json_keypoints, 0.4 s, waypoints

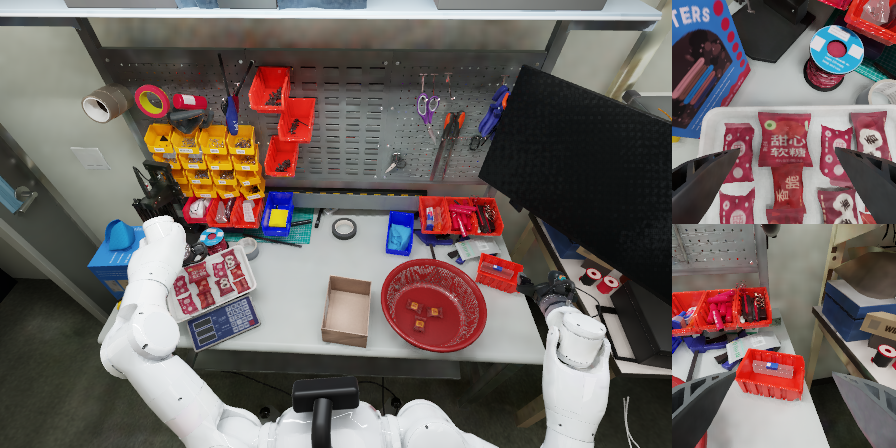R 397 -638 260, 84 -28 -47, -32 -95 0, 77. L 585 462 181, 39 17 -91, 42 -91 1, 77. Camera -126 -18 1120, 67 -3 -74, -6 -100 -2
{"right": {"points": [296.6, -605.0, 316.8, 412.4, -592.4, 260.2, 381.5, -684.6, 260.1]}, "left": {"points": [539.2, 441.1, 289.6, 605.7, 417.8, 181.2, 565.1, 505.4, 180.5]}}

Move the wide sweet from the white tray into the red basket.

{"right": {"points": [296.6, -605.0, 317.0, 412.4, -592.5, 260.4, 381.4, -684.6, 260.2]}, "left": {"points": [543.6, 443.4, 271.7, 610.3, 419.9, 163.3, 569.4, 508.0, 162.6]}}
